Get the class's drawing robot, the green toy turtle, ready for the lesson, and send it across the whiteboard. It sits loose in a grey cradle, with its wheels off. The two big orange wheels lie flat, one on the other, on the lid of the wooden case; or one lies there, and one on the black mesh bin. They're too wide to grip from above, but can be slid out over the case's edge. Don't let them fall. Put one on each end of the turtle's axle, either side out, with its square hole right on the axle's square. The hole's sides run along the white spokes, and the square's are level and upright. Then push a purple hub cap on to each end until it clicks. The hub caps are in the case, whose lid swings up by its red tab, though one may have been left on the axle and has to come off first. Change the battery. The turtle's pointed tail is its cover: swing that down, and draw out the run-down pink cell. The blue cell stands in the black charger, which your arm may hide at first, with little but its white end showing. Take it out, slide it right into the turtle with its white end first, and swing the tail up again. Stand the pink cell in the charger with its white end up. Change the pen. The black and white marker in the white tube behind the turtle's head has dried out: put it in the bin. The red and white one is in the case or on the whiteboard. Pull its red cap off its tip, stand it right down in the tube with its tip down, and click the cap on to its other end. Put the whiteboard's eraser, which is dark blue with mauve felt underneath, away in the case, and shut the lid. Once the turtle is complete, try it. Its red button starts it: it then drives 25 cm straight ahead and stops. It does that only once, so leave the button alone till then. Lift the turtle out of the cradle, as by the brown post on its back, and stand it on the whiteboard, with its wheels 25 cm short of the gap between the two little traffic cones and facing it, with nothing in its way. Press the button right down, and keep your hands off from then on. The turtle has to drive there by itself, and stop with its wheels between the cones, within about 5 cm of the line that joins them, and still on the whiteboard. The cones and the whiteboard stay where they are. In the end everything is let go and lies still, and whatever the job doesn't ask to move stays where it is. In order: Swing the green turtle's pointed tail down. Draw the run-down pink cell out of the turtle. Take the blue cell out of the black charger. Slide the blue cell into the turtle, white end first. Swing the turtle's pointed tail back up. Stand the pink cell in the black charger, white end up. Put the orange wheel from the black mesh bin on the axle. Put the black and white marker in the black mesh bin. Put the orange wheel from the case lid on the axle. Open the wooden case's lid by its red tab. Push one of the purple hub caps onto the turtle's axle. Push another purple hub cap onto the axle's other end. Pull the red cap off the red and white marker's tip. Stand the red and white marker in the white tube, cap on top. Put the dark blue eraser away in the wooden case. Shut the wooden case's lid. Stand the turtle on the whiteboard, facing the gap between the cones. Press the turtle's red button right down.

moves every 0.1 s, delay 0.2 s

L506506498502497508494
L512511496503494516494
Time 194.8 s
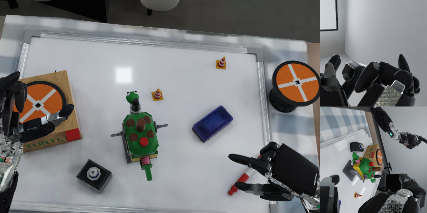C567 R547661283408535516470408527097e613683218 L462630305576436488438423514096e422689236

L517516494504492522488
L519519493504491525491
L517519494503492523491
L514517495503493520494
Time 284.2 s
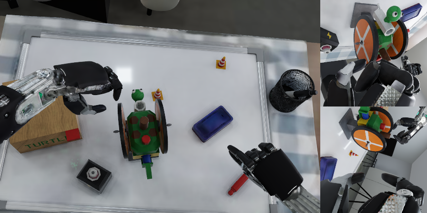C567 R549675297428526564464407497028e622663223 L485675321565564459575456550026e416636265

L480514483503488488506
L480517482503487489505
L482519483504485492500
L485520485506484495500
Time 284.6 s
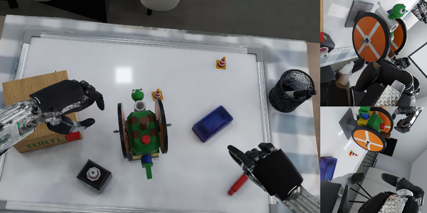C567 R549675297428526564464407497028e622663223 L478678315583551476554439559029e408636256

L487519486508482496500
L488519488509480496500
L491518489508481498500
L493516490508483499500
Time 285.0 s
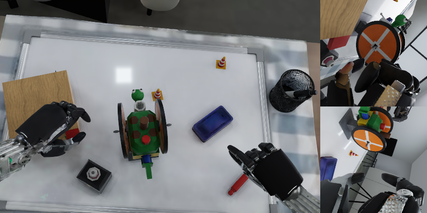C567 R549675297428526564464407497028e622663223 L472685310590543505531428562029e403636249

L494517490513479499500e496527490
L493520489516474501500e494560471
L494522487513476500500
L491523488511477499500
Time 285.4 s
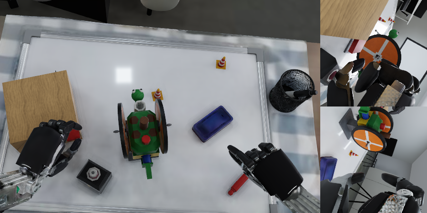C567 R549675297428526564464407497028e622663223 L469690308583537541512415552029e402645245

L495516492509483500500
L496512494506487499500
L498506497503493499500e509522484
L499503499
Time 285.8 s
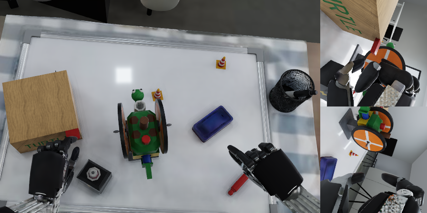C567 R549675297428526564464407497028e622663223 L467697305567528569500407537029e404669232

hold
hold
hold
L496501508
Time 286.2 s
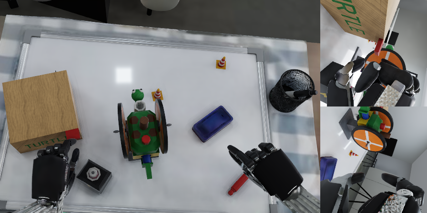C567 R549675297428526564464407497028e622663223 L466698304565526572497407536029e406674228

L494501515
L494499517
L495498516e508513497
L498499509501500500487e507513494
L499502501500499499487
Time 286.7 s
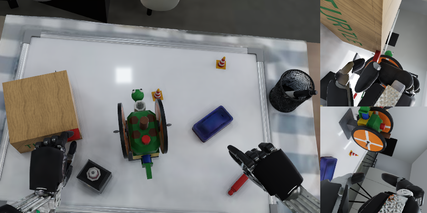C567 R549675297428526564464407497028e622663223 L464698310565526572498407536030e406674230

L500500499500500500494
hold
hold
hold
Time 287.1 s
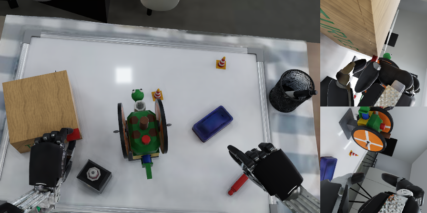C567 R549675297428526564464407497028e622663223 L464698311564526572497407536022e408677229

L500486501495501498500
L499472503490501496500
L497465506490501496500
L498465508490501496500e494488503
L497465511490501496500e496490506
L496466512490501495500
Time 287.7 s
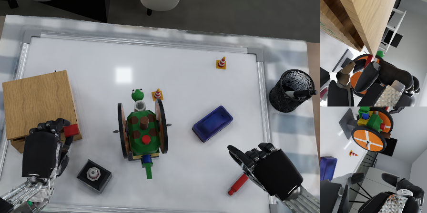C567 R549675297428526564464407497028e622663223 L463688313567534567493414550022e404671230

L495467515491501496500
L495468518491501496500
L494470521490501496500
L493471522491501496500
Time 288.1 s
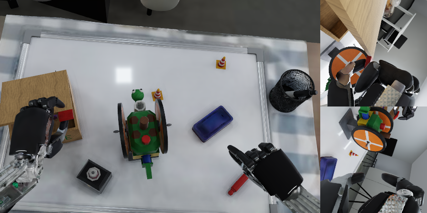C567 R549675297428526564464407497028e622663223 L462677317570540560490423563022e403666233

L492473524491501496500
L492475526490500496500
L491476528491500496500
L491479528491501496500
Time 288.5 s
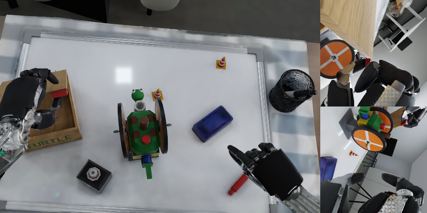C567 R549675297428526564464407497028e622663223 L459666327573546550486438577022e404659243

L491482529490501495500
L491484530490501495500
L492487531491501495500
L492489532491501495500
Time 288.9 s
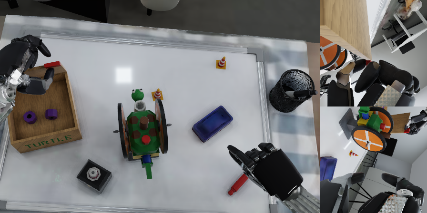C567 R549675297428526564464407497028e622663223 L456660337576549542484451586022e406654251

L492492532490501496500
L493494531490501496500
L495496527492501495500
L496497524493501496500
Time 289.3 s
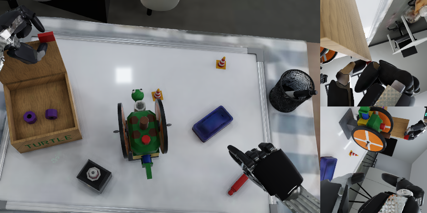C567 R549675297428526564464407497028e622663223 L451657351580551532482469593022e415649263

L499498514496501498500
L502497505
L501499500500500500516
L501500500500500500516
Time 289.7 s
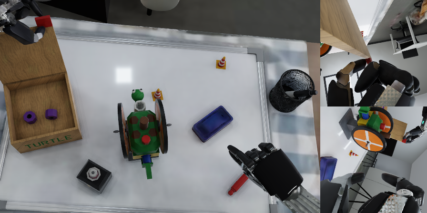C567 R549675297428526564464407497028e622663223 L450657359582550527482478596022e423645271

L501500500500500500508
hold
hold
hold
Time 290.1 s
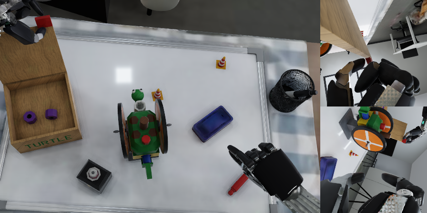C567 R549675297428526564464407497028e622663223 L450657359582550527482478596029e423645271

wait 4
L500487501501501501500
L500473501501502502500
L495472492503507507500
L490480483505511512500
L486493479505511514505
L486503477505512514505
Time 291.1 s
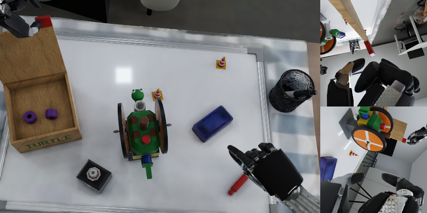C567 R549675297428526564464407497028e622663223 L449649357580555522491474596029e421641270

L486512477504512514505e478489477
L485516477504512515500e480488476
L484519476504512516505
L485523477504512515500
